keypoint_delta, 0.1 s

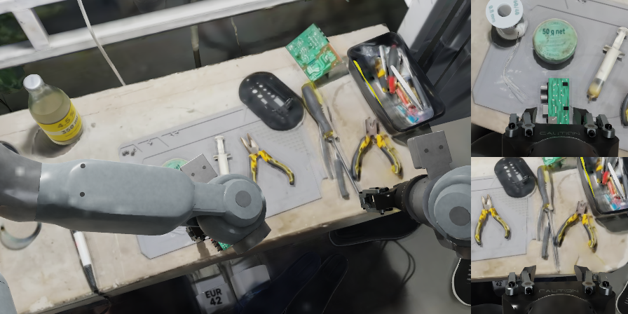R 251 837 277, -8 93 36, 98 0 22, 62. L -49 947 254, -14 97 20, 81 0 59, 58. Camera 965, 0 93 38, 100 0 0

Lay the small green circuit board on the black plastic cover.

R500500500504500501496500499 L500501500496501498504501503
